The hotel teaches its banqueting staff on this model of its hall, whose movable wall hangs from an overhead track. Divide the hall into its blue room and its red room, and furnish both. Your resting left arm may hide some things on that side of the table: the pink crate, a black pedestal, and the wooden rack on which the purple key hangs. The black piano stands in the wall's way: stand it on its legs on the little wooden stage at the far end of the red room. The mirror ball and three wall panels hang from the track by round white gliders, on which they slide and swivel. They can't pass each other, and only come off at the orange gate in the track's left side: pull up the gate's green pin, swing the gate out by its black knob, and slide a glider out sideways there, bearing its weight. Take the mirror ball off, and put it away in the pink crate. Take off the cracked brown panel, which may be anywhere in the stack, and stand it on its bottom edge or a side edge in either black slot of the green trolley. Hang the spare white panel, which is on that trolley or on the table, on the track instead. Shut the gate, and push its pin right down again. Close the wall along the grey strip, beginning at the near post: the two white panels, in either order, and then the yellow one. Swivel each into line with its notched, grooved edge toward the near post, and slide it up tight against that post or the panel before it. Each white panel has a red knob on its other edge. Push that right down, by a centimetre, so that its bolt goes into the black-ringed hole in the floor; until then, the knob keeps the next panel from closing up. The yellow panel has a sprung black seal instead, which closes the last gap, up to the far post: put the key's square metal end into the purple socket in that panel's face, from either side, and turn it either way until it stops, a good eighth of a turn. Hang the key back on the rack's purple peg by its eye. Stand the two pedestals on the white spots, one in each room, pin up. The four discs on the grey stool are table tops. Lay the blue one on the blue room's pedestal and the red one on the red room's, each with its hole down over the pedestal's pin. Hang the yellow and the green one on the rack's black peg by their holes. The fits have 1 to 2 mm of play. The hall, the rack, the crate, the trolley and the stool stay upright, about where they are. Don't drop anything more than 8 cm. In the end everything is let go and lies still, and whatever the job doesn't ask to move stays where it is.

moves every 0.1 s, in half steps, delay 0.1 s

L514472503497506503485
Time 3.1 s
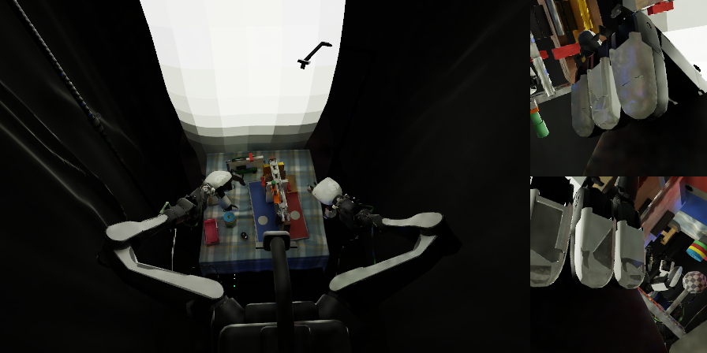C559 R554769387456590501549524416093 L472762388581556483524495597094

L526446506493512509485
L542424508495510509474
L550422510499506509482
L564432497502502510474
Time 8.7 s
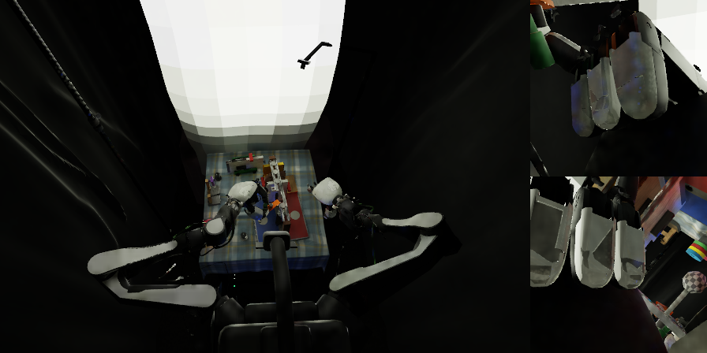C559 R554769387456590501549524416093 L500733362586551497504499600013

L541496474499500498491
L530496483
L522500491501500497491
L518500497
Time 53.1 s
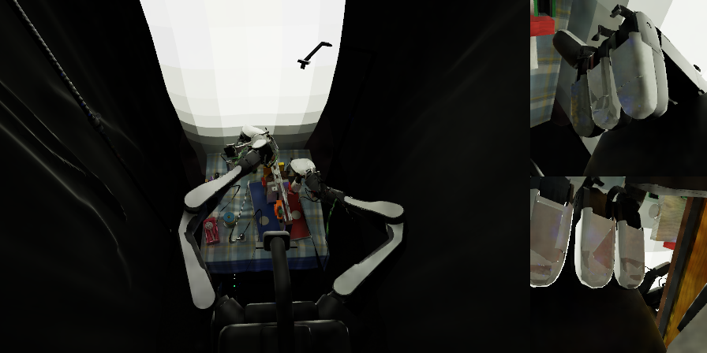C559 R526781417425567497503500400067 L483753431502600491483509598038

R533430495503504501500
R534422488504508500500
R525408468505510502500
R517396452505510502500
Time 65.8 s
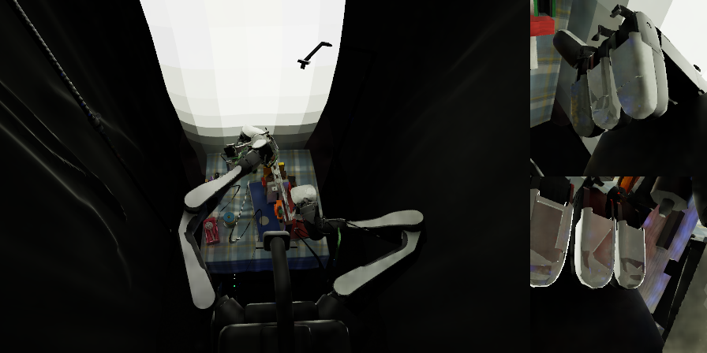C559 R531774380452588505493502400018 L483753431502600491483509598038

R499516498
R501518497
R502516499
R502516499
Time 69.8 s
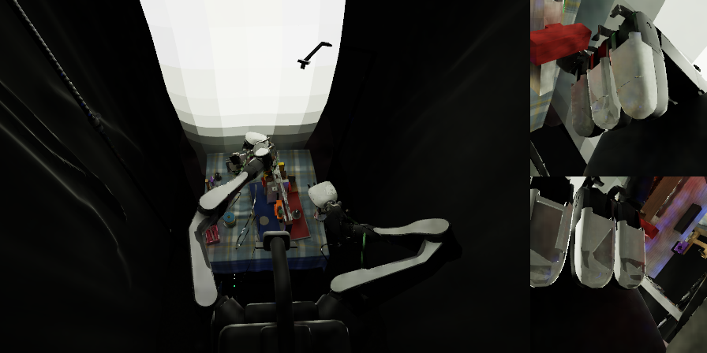C559 R549765382454588513521524405062 L489770439513599498482504598011

R544476507511486491515
R543476510511490491510
R529484507508494494507
R522488506507496495512
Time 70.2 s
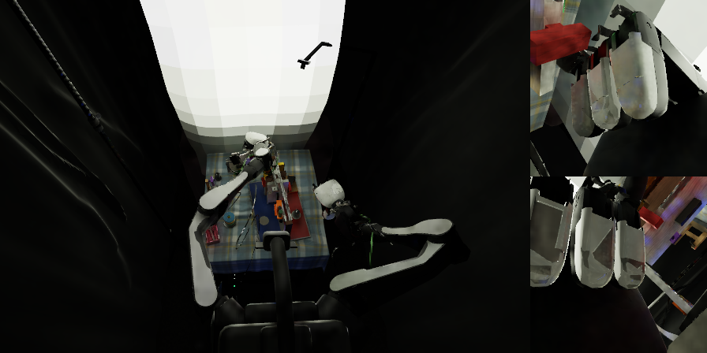C559 R555761383456589514530529409075 L489770439513599498483504598011

R518488506506494498512
R518488506506494498510
R520488507505496496507
R518488506505496496505
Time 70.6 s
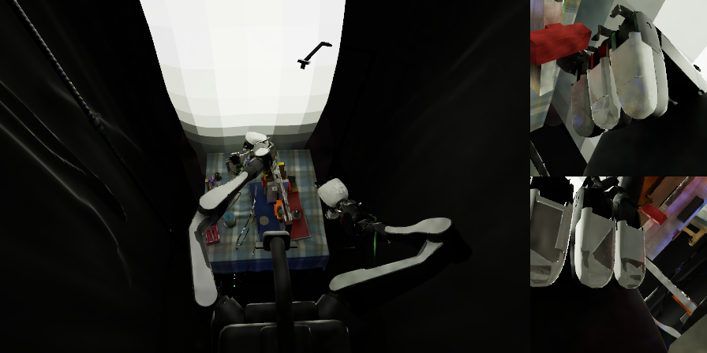C559 R557759383456589515534532412082 L489770439513599498483504598011

R517488504505494496500
R515490505
R510494504
R505496502
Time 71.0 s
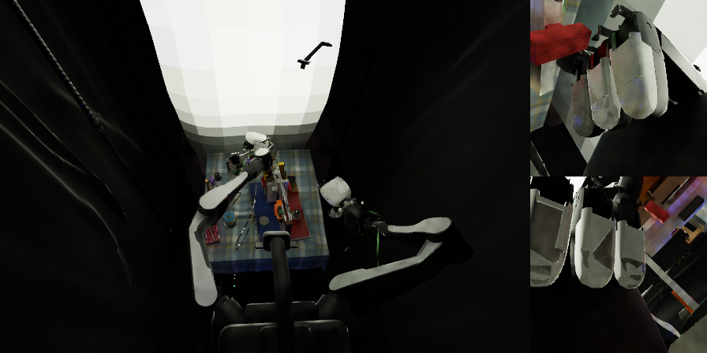C559 R559758384457589515538533413083 L489770439513599498483504598011

hold
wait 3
L500478500
L503458501
L496450495504498494492
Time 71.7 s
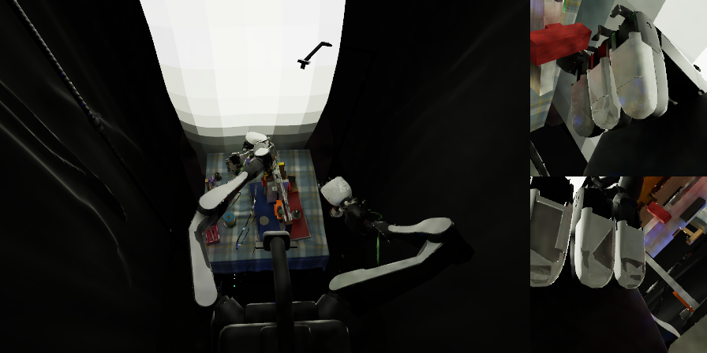C559 R560757384457589516538533414083 L489770439513599497483505598011

L490444491509498485492
L473454477512498476492
L457460464512498471492
L449466456511498469492
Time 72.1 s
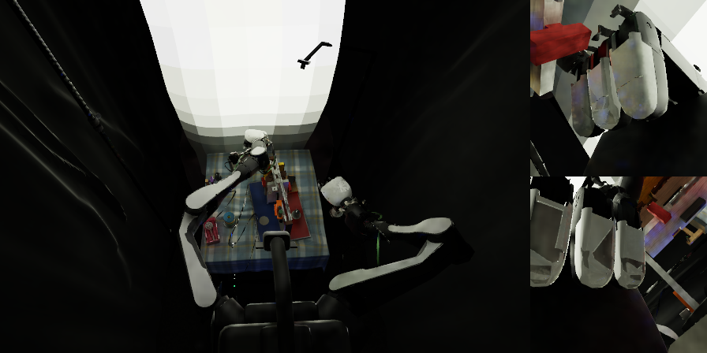C559 R560757384457589516538533414083 L491761436527596503484502599011

L449470456510496468492
L454474457510496468492
L456480458510496468492
L457486455510498468492
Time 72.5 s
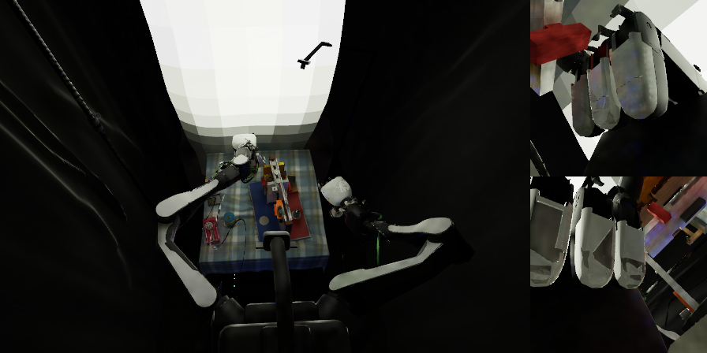C559 R560757384457589516538533414083 L486756428550586510482498598011

L455488454510498468492
L453492446511496469492
L452494442509496470492
L458492435507498469492
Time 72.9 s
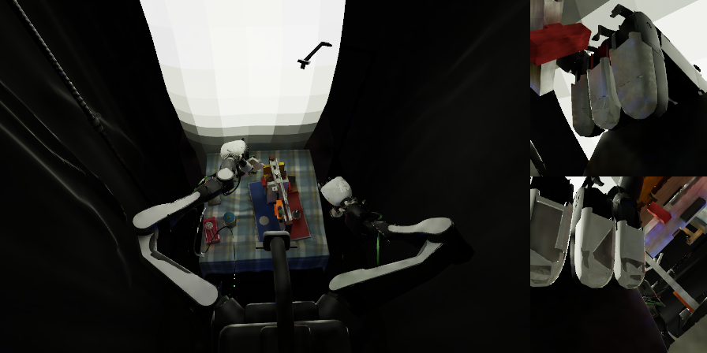C559 R560757384457589516538533414083 L481753418572567518480495598011

L461488434508498468492
L469486435509496470492
L472486434507496471492
L482486432507494469492
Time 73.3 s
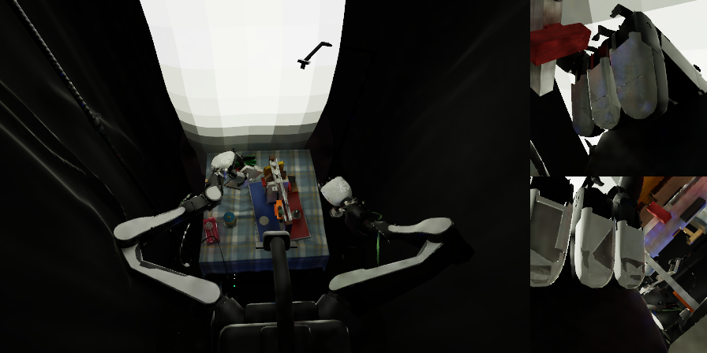C559 R560757384457589516538533414083 L479750408585548521480494598011

L488488429505494470492
L498494427503494471492
L507498423504494472492
L508500436504494479492
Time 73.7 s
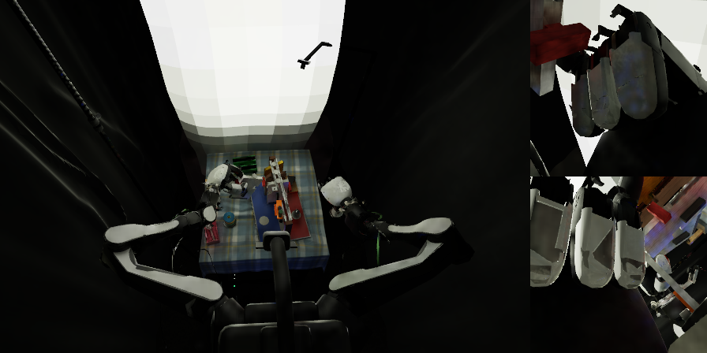C559 R560757384457589516538533414083 L479747395593526524476497597011

L515502437502496480492
L521502435502498478492
L524502434502498478492
L515504457501498487492
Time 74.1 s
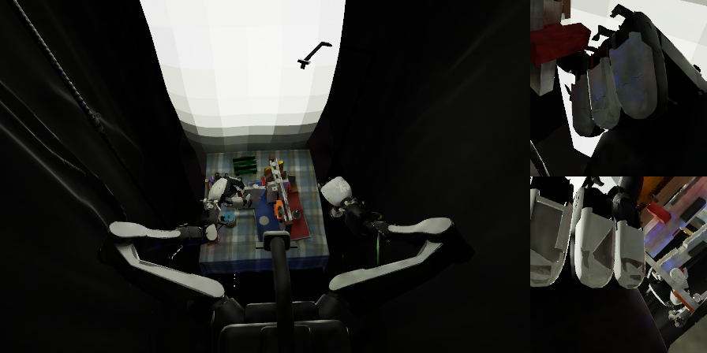C559 R560757384457589516538533414083 L482747383596511526474499596011

L520508470503500486492
L523510477505502481492
L526514478505502481492
L522516480504502483492
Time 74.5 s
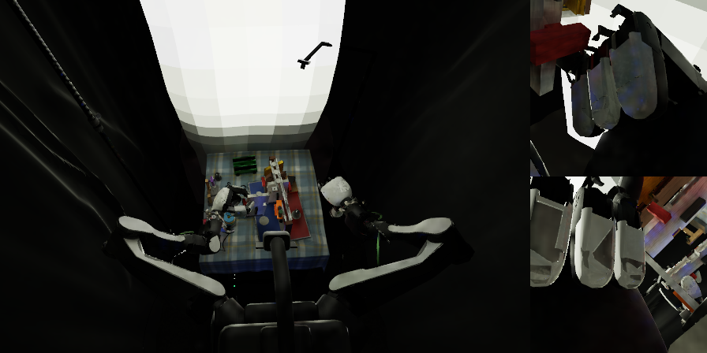C559 R560757384457589516538533414083 L487750376597499524476502597011

L517512493504500488492
L513510501505500491492
L512506504506500493492
L512504504506500493492
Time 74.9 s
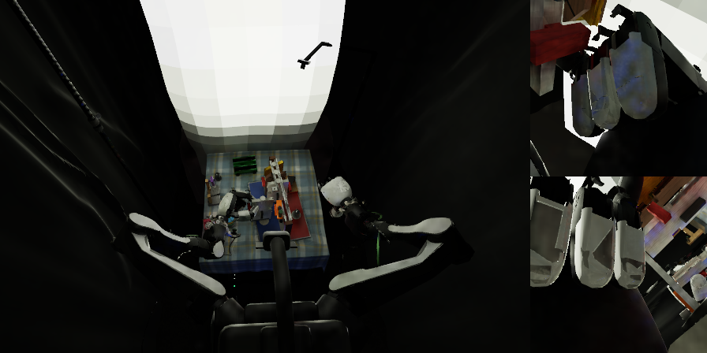C559 R560757384457589516538533414083 L490752374597493523477502597011

L512504504503500492492
L510504504503500492492
L508502503504500494492
L503498503
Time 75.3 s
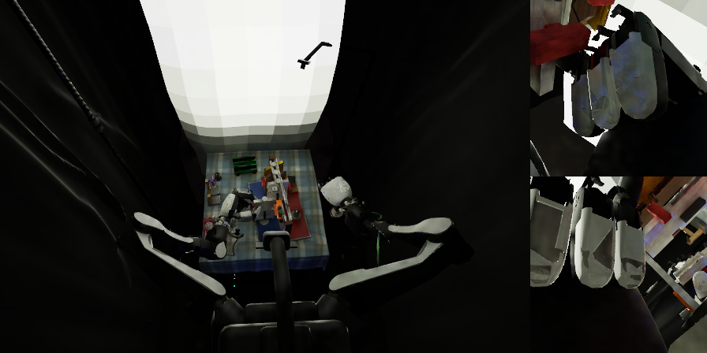C559 R560757384457589516538533414083 L492754375597489522478502598011

L499496503
L497496503
L497496503
L497496503
L499496503
L498496501
